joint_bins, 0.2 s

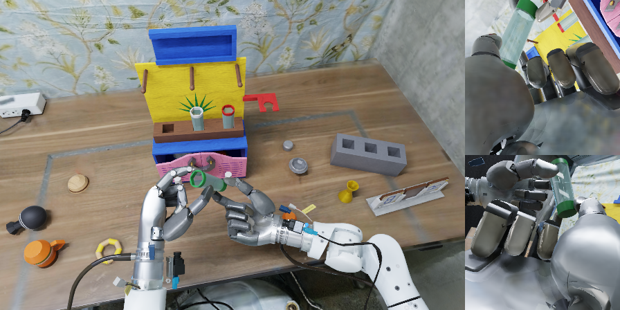R joints -75 -16 2 -111 103 -57 0, 415 -12 248, 33 54 77, -2 -81 58, 24, tips -52 -143 235, -51 -179 235, -22 -139 139, -2 -145 133, 13 -153 127. L joints 86 21 19 -122 8 -20 18, 406 21 290, 30 -95 10, 95 30 0, 28, tips -52 151 217, -53 192 218, -21 150 135, -3 156 125, 14 163 110. Camera 108 26 793, 57 -12 -82, -20 -98 0

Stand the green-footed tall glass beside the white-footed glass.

128 128 128 128 128 128 129 119 128 128 128 128 128 128 128 128 128 128 128 128 128 128 128 128 128 128 129 128 127 128 0 128 128 128 128 128 128 128 128 128 128 128 128 128 128 128
